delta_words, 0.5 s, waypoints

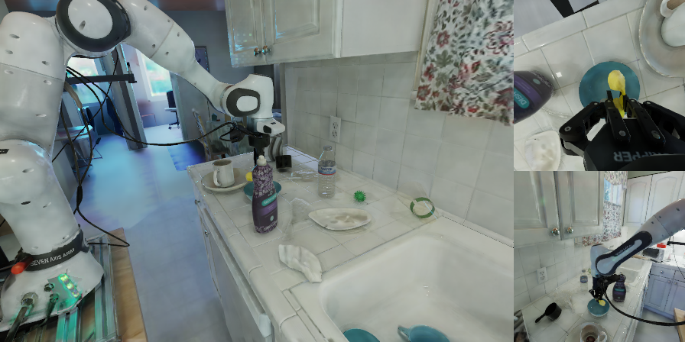R -24 374 852, -10 100 0, -10 -1 100, 20. Camera 476, -3 39 92, 100 8 0

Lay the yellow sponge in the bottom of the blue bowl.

R right 10 tipaway 0 close 20
